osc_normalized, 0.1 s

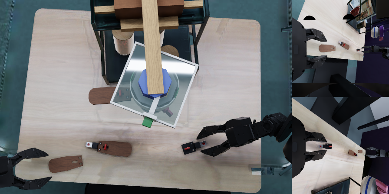R 262 -125 46, -22 62 -75, 94 34 0, 35. L 161 363 58, 18 -69 -70, -97 -24 0, 65. Camera 167 53 1206, 20 1 -98, 6 -100 0

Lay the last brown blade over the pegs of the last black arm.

[0.001, -0.006, 0.014, 0.000, 0.000, 0.000, 0.33, 0.000, 0.000, 0.000, 0.000, 0.000, 0.000, -0.20]
